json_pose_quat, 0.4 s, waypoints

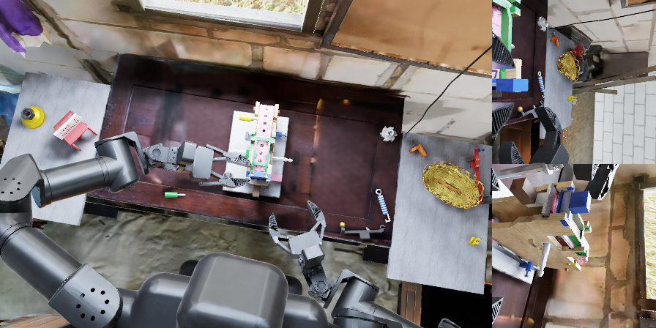R 294 -98 163, 86 45 -23, 47 -89 -1, 94. L 347 24 229, 2 -97 -26, -100 -3 1, 35. Camera 148 -8 1376, 19 3 -98, 16 -99 0
{"right": {"position": [0.294, -0.098, 0.163], "rotation": [0.152, -0.762, -0.186, -0.601], "gripper": 0.094}, "left": {"position": [0.347, 0.024, 0.229], "rotation": [0.428, 0.570, -0.551, 0.434], "gripper": 0.035}}

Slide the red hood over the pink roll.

{"right": {"rotation": [0.151, -0.762, -0.186, -0.601]}, "left": {"position": [0.364, 0.185, 0.217], "rotation": [0.334, 0.710, -0.500, 0.367]}}
